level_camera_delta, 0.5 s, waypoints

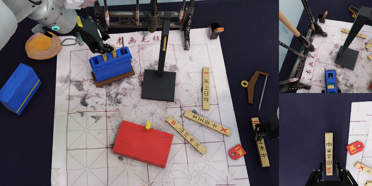R 315 764 228, -1 100 0, -100 -1 -8, 28. L -79 640 423, 47 86 19, 35 2 -94, 28. Camera 808, 0 91 41, 100 0 0

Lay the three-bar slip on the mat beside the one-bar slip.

R500500500500500500502 L512540506500499502501
